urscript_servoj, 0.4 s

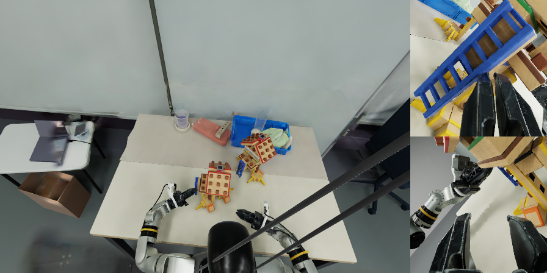R joints 9 -54 2 -20 86 29 41, 231 -88 143, 43 90 -1, 63 -30 -71, 30. L joints -18 45 -6 8 -78 35 -42, 335 111 130, 58 -81 0, -58 -41 70, 2. Camera -103 78 1016, 66 -1 -75, 2 -100 3
servoj([0.1524, -0.9501, 0.0401, -0.3565, 1.4987, 0.5013, 0.7093]) # right
rq_move(161) # right
servoj([-0.3192, 0.7911, -0.1084, 0.1483, -1.3587, 0.6183, -0.7346]) # left
rq_move(247) # left

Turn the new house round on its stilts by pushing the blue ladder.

rq_move(162) # right
servoj([-0.4853, 0.7428, -0.1765, 0.3606, -1.2945, 0.6213, -0.7964]) # left
